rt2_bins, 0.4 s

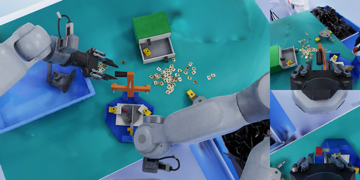R 292 -51 109, 17 -1 -99, 7 100 1, 29. L 486 61 217, -6 -71 -70, -100 8 0, 40. Camera 115 3 1254, 29 0 -96, -2 -100 0

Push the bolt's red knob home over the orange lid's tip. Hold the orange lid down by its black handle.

0 128 128 127 128 128 129 240 128 121 121 128 128 128 142
